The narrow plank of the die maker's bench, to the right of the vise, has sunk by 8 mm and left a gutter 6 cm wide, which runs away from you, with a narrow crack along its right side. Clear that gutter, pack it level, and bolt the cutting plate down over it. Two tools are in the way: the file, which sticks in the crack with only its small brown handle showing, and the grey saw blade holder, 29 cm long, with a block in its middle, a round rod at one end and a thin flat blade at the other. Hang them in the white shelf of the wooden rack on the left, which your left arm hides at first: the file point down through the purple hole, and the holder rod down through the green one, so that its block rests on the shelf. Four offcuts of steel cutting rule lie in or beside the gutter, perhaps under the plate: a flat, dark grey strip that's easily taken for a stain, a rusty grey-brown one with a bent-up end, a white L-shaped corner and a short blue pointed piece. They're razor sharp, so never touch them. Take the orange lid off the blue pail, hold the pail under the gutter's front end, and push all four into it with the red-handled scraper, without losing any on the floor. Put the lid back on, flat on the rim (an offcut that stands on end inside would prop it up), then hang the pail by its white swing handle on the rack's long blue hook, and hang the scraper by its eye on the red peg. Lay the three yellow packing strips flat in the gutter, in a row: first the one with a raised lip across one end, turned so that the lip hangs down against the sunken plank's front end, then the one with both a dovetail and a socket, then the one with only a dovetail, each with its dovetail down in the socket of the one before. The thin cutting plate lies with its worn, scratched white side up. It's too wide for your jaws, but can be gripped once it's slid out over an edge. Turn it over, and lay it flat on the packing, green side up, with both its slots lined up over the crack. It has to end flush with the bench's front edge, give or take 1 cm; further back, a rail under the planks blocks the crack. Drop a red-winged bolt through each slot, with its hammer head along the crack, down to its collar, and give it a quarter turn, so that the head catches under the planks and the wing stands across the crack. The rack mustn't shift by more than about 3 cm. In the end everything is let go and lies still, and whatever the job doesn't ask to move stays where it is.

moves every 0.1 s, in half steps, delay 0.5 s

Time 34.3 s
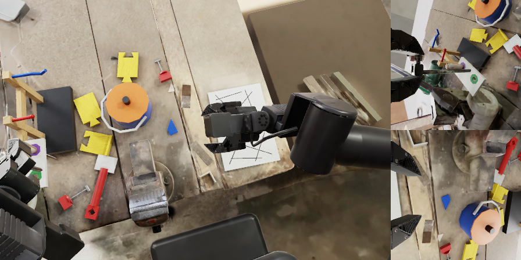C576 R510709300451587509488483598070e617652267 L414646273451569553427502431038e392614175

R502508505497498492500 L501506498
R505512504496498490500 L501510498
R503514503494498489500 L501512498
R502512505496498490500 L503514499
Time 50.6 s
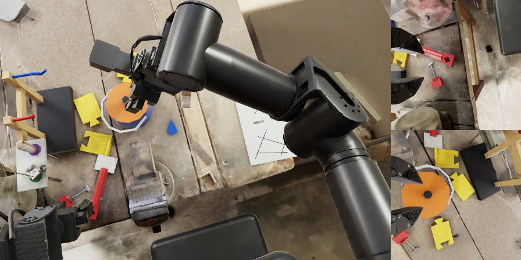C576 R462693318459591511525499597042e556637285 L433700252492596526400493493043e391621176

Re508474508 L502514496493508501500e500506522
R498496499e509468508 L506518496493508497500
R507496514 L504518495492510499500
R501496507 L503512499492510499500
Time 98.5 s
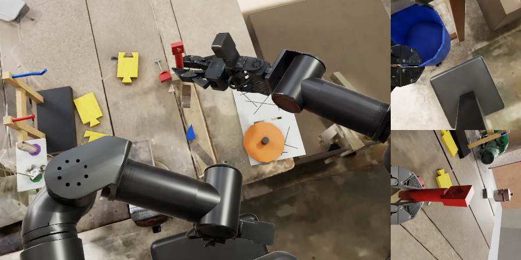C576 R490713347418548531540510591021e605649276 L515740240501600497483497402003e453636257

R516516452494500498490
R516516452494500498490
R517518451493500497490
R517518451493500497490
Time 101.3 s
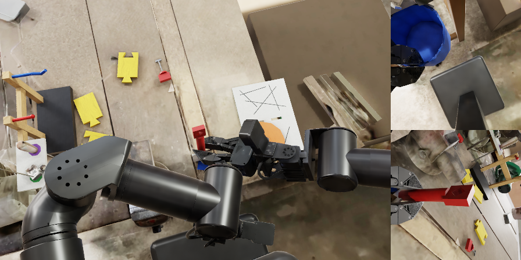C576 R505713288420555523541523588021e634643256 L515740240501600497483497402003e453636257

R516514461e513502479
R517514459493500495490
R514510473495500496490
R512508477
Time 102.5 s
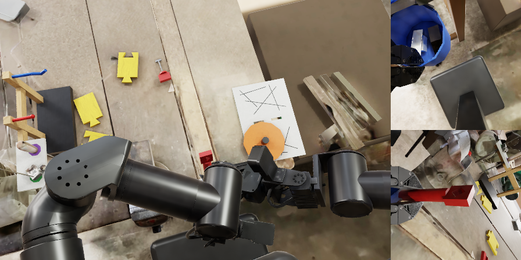C576 R509714273420557520541527587021e639640249 L515740240501600497483497402003e453636257

R505508493
R504508495
R504508495
R500500500500500500490
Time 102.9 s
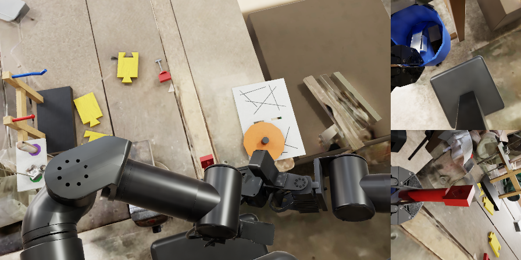C576 R510714270420557519541528587021e639639249 L515740240501600497483497402003e453636257

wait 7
R499470502 L508500477494494500498
R500440506 L518498453487488499498
R496436516 L518498458488490497498
R500446526506500502490 L521494461491490496498
R506448533506500502490 L519490456488488497498
R515454556510502502490 L516482468490492498498
R522468570512502503490 L511476485496494498498
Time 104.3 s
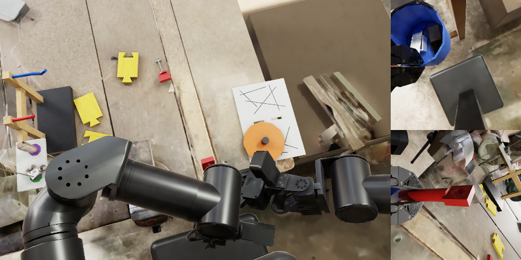C576 R511711268421559517541529586021e640638248 L516740237501600494486494401003e453637257

R524480571510502502490 L509474495
R524480571510502502490 L505454498498496499498
R525480574512502503490 L506436502e497466507
R527480579513502501490 L507428509501496498498e497456507
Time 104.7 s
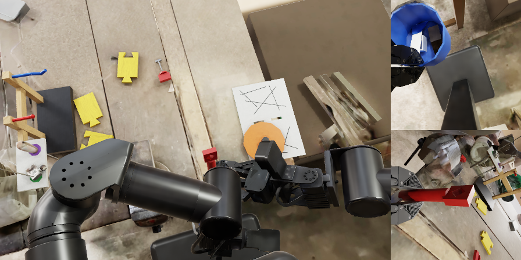C576 R512700274420557519540528587021e642632247 L519738227503599485494485401003e454639256

R518484555508502501490 L503450508
R518482555508502501490 L502450512502498501498
R521482563510500502490 L502436510502496501498
R528480577512502503490 L505428515504496500498
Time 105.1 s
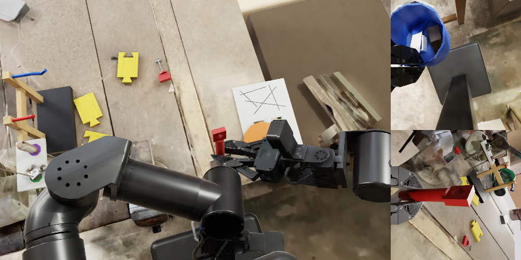C576 R516698285420556522540524588021e643628246 L520731225504599483496483401003e453636257

R519484553508502501490 L503450514
R519484553508502501490 L502450516504498500498
R521480563510500502490 L501438513504496502498
R526478576512502503490 L500428520506496500498
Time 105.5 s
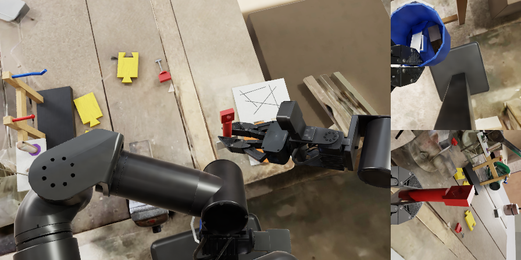C576 R522696298419554525540519589021e644627245 L520717225504598482500482402003e453627258

R514480554509500504490 L500450520
R515482552508500501490 L499472517
R519480562510500502490 L496480514
R525478576512502503490 L496480514502502501498
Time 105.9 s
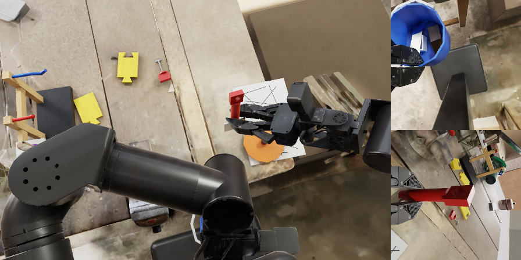C576 R526694308419552528541516590021e644626246 L520708227504599483501483401003e453618259

R515484552507502503490 L500486511
R515482552507500503490 L496494520503504499498
R519478562510500502490 L489498532503508499498
R525476576512502503490 L489500537503508499498
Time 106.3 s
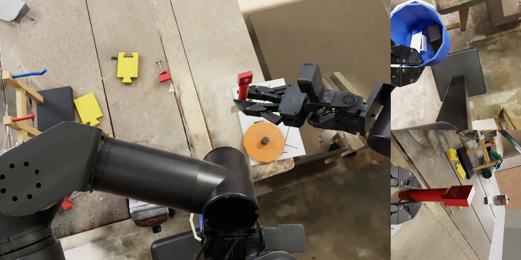C576 R531691321419550531541511591021e643627247 L520698230503599486502486401003e452609258

R513480551508500501490 L497500523e494490498
R515482552508502501490 L492502535503508499498e490498498
R519478562509500504490 L474504561506516500498
R525478574512500503490 L477506564505516498498
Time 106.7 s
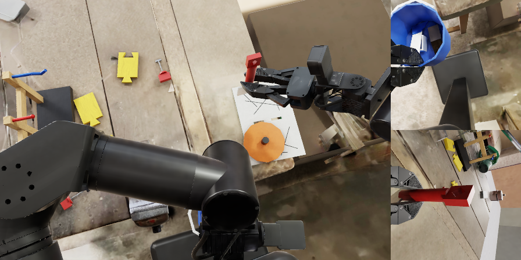C576 R535690330418548533541508591021e642628249 L518697233502599488499488401003e451608258

R517482553508502501490e488520512 L492506534500508496498e480510496
R503486523e495514502 L487502536503510499498
R497494503 L477506560506516500498
R497496501 L474506563505518498498e458452480
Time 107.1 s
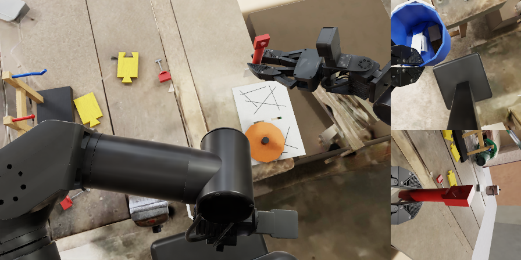C576 R540687343418545536542503591021e639630252 L514698244500600492490492401003e449611257

R497492503 L478506536503512499498e471436481
R497492503 L461504551507510505498
R497494503 L471504564506514502498
R497494503 L461508571507516503498
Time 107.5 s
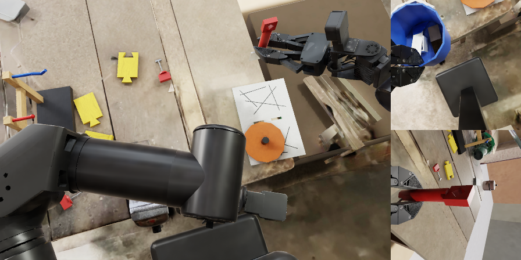C576 R542686350418543538543501590021e638633254 L511699255501600494482494402003e444612256

R497494501 L471504548506510502498
R497494501 L473504547506508502498
R497494501 L478506552504512500498
R497494501 L474508552504510500498e483502493
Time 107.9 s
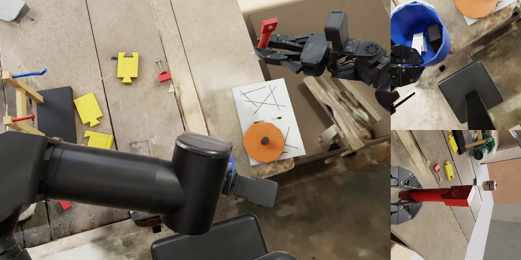C576 R542686350418543538542501591021e638633254 L508701264502600495470496405003e438604253

R497494501 L480506537504506502498e486508496
R497496501 L489514521
L495520513500502500498
L496516509
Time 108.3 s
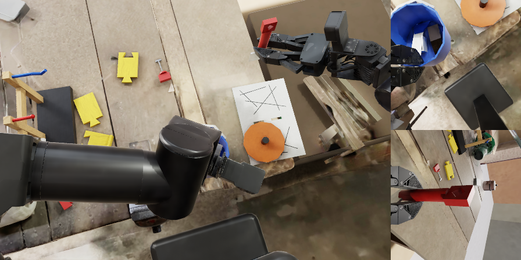C576 R542686350418543538542501591021e638633254 L504702273502600498462499408003e436600251

L498516504
L499516502
L500516500
L501516503
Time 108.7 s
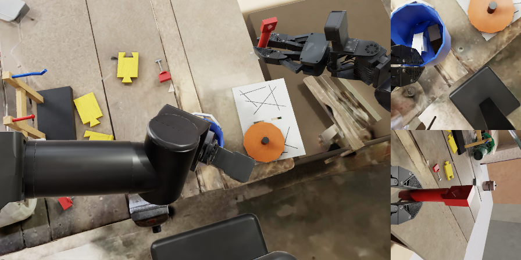C576 R542685350418543538542501591021e638633254 L500705280501600500458501409003e434601250

L501516503
L499516502e495522502
L500510500e495520502
L503504497500500500522
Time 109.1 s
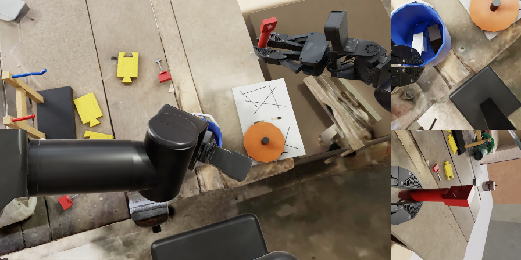C576 R542685350418543538542501591021e638633254 L500708280501600500458501409003e434603251

L504498502501500498522
L502498501501500498517
L500500500500500500507
hold
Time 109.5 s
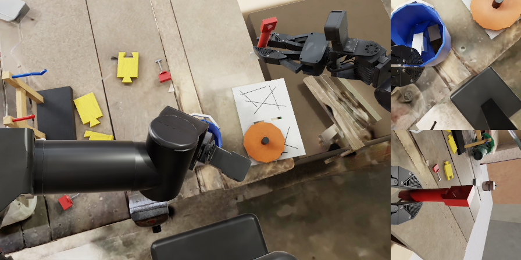C576 R542685350418543538542501591021e638633254 L500711281501600500458500409003e434605251

hold
hold
hold
hold
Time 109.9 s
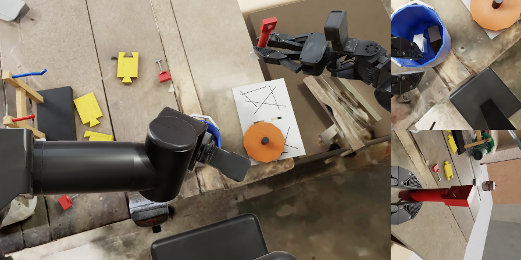C576 R542685350418543538542501591021e638633254 L500710281502600501458501409023e433606251

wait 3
L500466500
L502432501
L509436510503500497516
L511460511502498496516
L529484508498492490512
L549490517497488486505
L564500518496486483500
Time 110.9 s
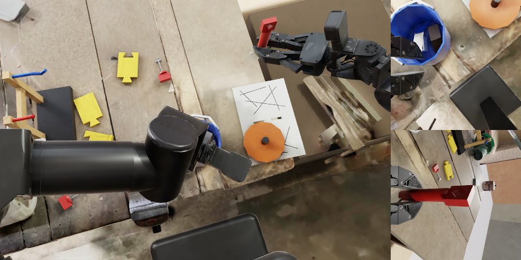C576 R542685350418543538542501591021e638633254 L500707280501600499458500409023e433605251

L572504520495484481500e517558520
L571506517493484480500e516564518
L574510514493484480500
L574510516493482480500
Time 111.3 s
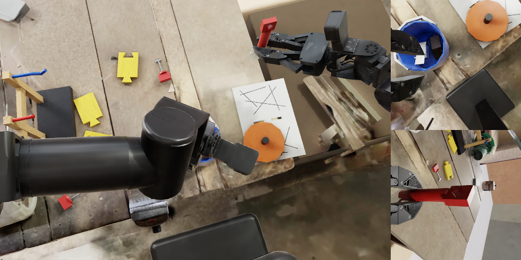C576 R542685350418543538542501591021e638633254 L506699283507600499462502407039e433604251

L574508516493484480500
L571512517493484480500
L570514514493484480500
L563514511494486482500
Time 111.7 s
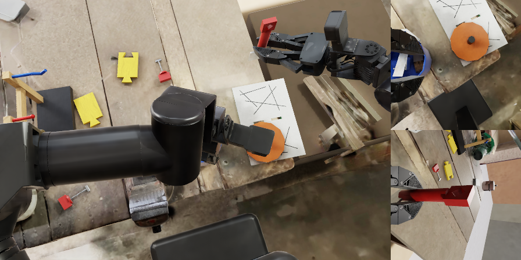C576 R542685350418543538542501591021e638633254 L520700288520598499474504403039e437613254

L543510507497490488500e517544501
L533514505496492490500e512544498
L531518504496492490500
L527520503498492490500
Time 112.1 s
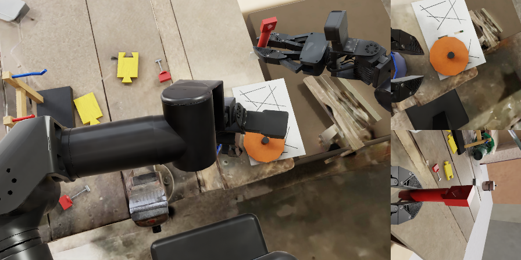C576 R542685350418543538542501591021e638633254 L534702292534594499487503401039e442622256

L523514501497494492500
L519512501496496494500
L516508503498496495500
L514508502498496495500
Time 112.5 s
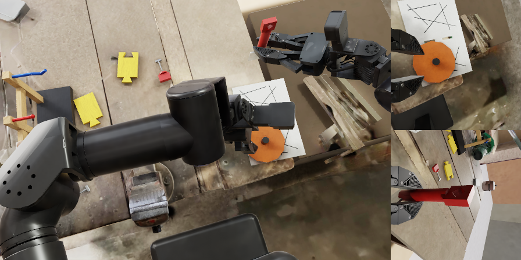C576 R542685350418543538542501591021e638633254 L541704294541591499494502400039e446630256

L514508502498496495500
L514508502500496496500
L513504501
L507502499
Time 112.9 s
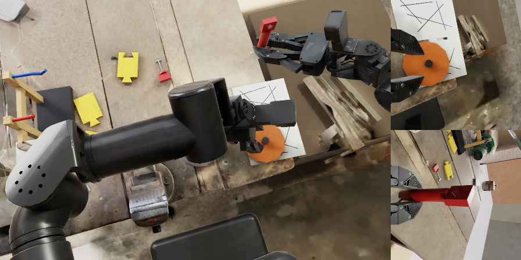C576 R542685350418543538542500591021e638633254 L545707295545589500498501400039e447635256

hold
hold
hold
L508512501
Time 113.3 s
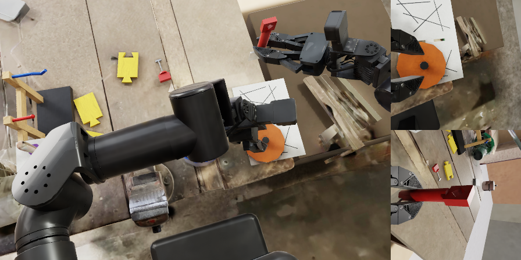C576 R542685350418543538542500591021e638633254 L547709295548588500500500400039e448637256

L513524501
L510530496
L507526494
L505520498
L504516500
L505516498
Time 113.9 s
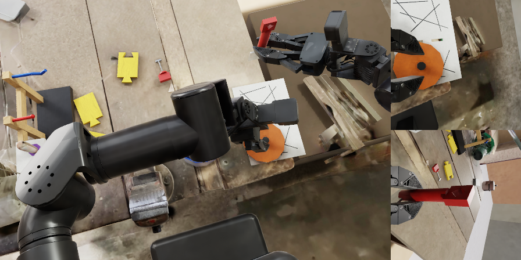C576 R542685350418543538542500591021e638633254 L549710296548588501500501400039e449639256

L507516499
L507516499
L505514498
L501510498498500499461
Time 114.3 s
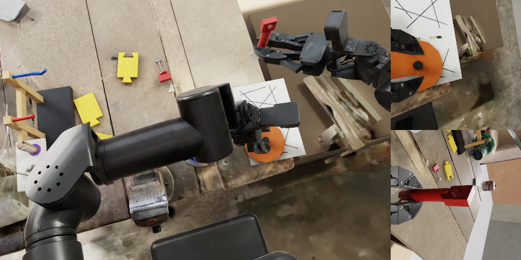C576 R542685350418543538542500591021e638633254 L550714296548588500500500400039e451641255

L499506497498500499461
L496504498500500500471
L496504500500500500483
L496504500500500500483
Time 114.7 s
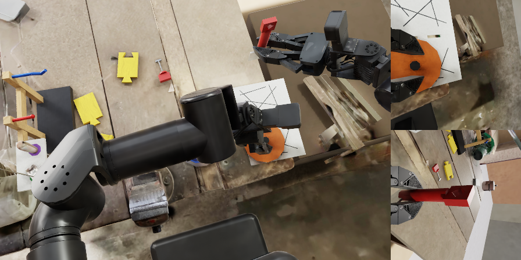C576 R542685350418543538542500591021e638633254 L552716296548588500500500400039e452642255

L496504498499500502483
L496504498
L496504500
L496504500
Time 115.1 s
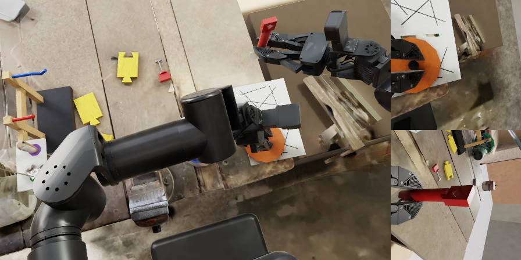C576 R542685350418543538542500591021e638633254 L552717295549587500500500400018e453642255

L496504498
L496504498
L496504500
L496504500
L496504498
L496504498
L496504500
L496504500
L496504498
L496504498
L496504500
L496504500
L496504498
L496504498
L496504500
L496504500
L496504498
L496504500
L496504500
L496504498
L496504498
L496504500
L494474500
L490446498
L472416504503494499490
L448406504503490497490
L426410506503488497490
L415416505503486499490
L418442504503486499490
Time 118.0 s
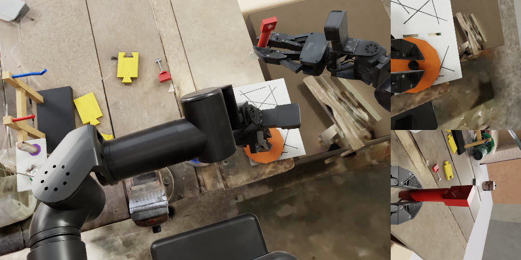C576 R542685350418543538542500591021e638633254 L551713294548588499500498400018e450640255

L425462503503490499490
L425478499501490498490
L450484501501494498490
L450500501502494501490
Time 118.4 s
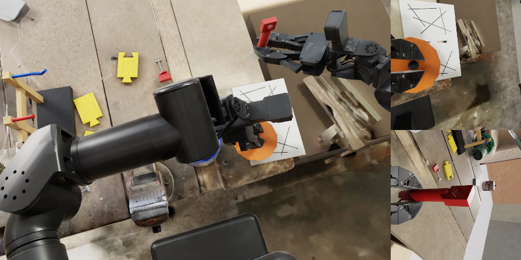C576 R542685350418543538542500591021e638633254 L538696294549587503509499400018e440635253

L439512496500492500490
L432514497500490500490
L451510499500494500490
L464512498501496498490
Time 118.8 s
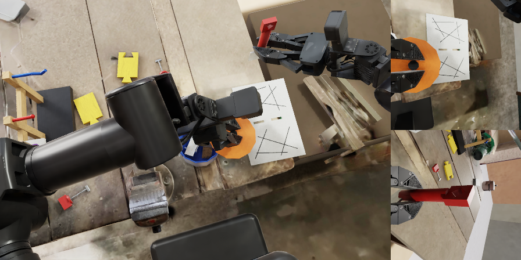C576 R542685350418543538542500591021e638633254 L526690294550587507514499401018e429633249

L467518497500496500490
L467522495499496502490e476498479
L477516497500496500490
L479512498
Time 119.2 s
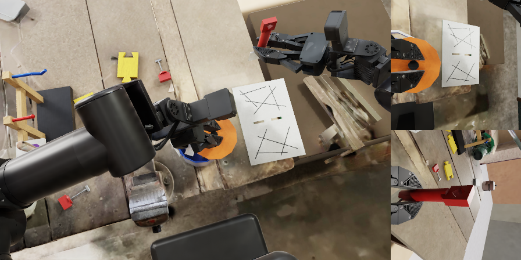C576 R542685350418543538542500591021e638633254 L514692294549586510520500402018e420633242

L488512497
L494516498
L497516497
L497518497
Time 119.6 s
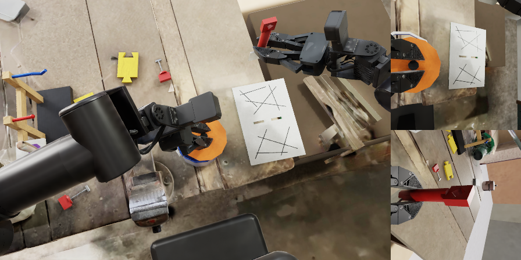C576 R542685350418543538542500591021e638633254 L509695293549586511523500403018e416634239

L496516498
L496510498
L496504500
L498502499
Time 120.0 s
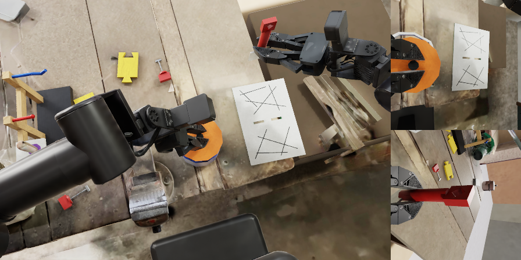C576 R542685350418543538542500591021e638633254 L508697293550586512523500403018e414634237

hold
L498506499
L498512499
L498516499
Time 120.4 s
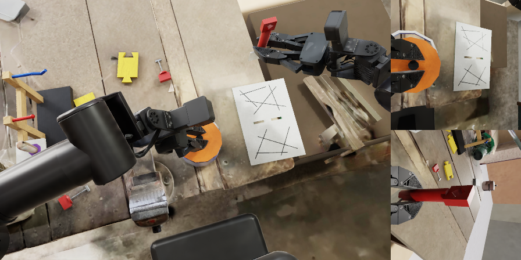C576 R542685350418543538542500591021e638633254 L507699293550586512523500403018e414636237

L498516499
L498516499
L498516499
L498510499
L500500500
L500500500500500500490
